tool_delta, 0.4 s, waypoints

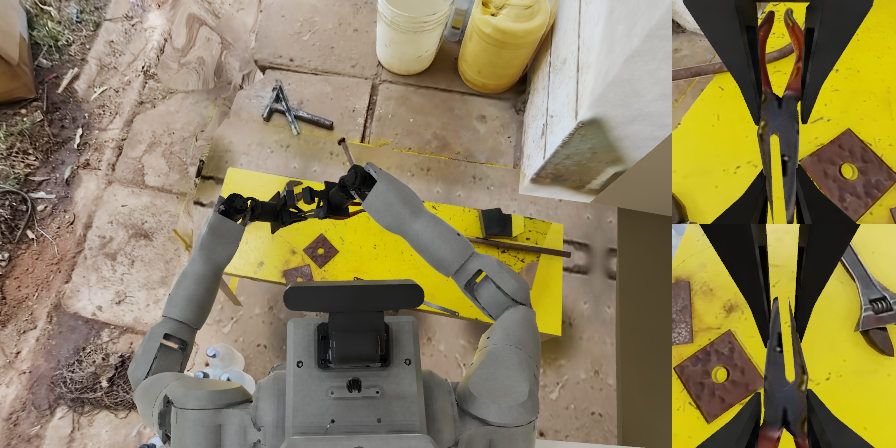R -52 1269 553, -54 84 -7, -14 0 99, 28. L -102 1276 546, 84 54 12, 14 0 -99, 16. Camera 1383, -1 93 38, 100 1 0

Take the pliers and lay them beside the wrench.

R496498503500500500473 L505497498500500501484
